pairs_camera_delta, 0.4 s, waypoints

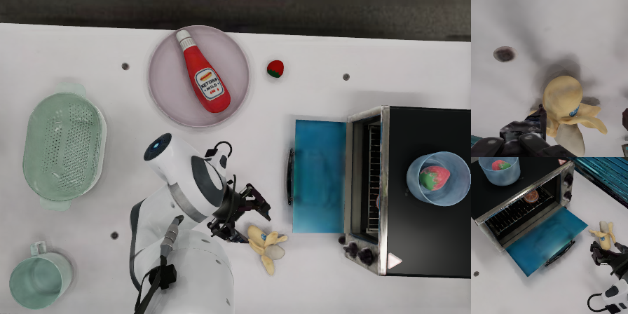R 58 185 999, 52 50 69, 70 -71 -2, 69. Camera 1055, 3 -4 -100

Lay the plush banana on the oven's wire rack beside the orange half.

position x=-14 y=+3 z=-2 rotation rx=-2.2 ry=-3.3 rz=+0.6 grip=+1
